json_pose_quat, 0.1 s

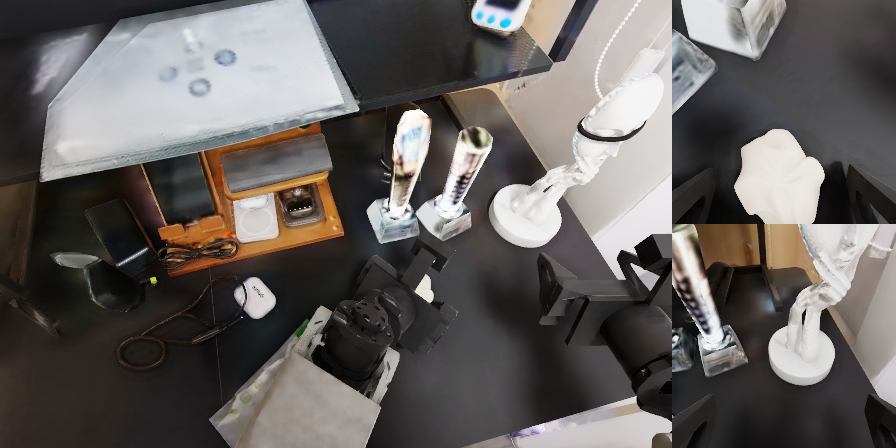R 445 -244 146, 93 0 -38, 0 -100 2, 89. L 464 -74 16, 54 -47 -70, -66 -75 0, 82. Camera 241 43 562, 53 -1 -85, -1 -100 0
{"right": {"position": [0.445, -0.244, 0.146], "rotation": [0.006, 0.830, 0.006, 0.558], "gripper": 0.089}, "left": {"position": [0.464, -0.074, 0.016], "rotation": [0.139, 0.863, -0.323, 0.363], "gripper": 0.082}}

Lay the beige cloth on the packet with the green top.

{"right": {"position": [0.445, -0.245, 0.149]}, "left": {"position": [0.469, -0.075, 0.013], "rotation": [0.138, 0.862, -0.322, 0.367], "gripper": 0.081}}
